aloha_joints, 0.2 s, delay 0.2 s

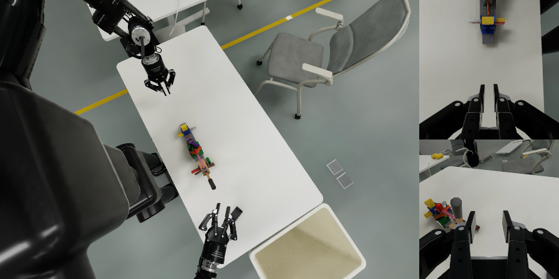R joints 25 -53 -16 72 94 60 -32, 277 -255 192, 65 70 -29, 66 -71 -25, 37. L joints -97 41 58 -87 -52 -8 30, 284 284 172, -2 -31 -95, -100 1 1, 16. Camera 280 -142 846, 11 21 -97, 89 -46 0
[-1.693, 0.712, 1.013, -1.527, -0.902, -0.148, 0.517, 0.18, 0.440, -0.928, -0.281, 1.253, 1.632, 1.039, -0.561, 0.43]

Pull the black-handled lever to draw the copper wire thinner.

[-1.693, 0.712, 1.013, -1.527, -0.902, -0.148, 0.517, 0.19, 0.330, -0.929, -0.130, 1.243, 1.576, 1.008, -0.560, 0.43]
